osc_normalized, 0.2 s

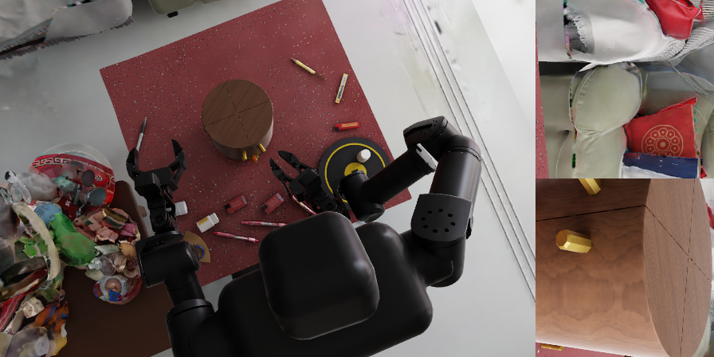R 330 -68 140, 87 31 -39, 32 -95 -2, 25. L 476 222 272, 95 -17 -27, -17 -99 1, 94. Camera 138 42 1349, 12 -5 -99, -38 -92 0

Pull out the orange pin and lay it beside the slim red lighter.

[-0.006, 0.060, -0.057, 0.004, -0.047, 0.022, 0.49, 0.000, 0.000, 0.000, 0.000, 0.000, 0.000, -1.00]
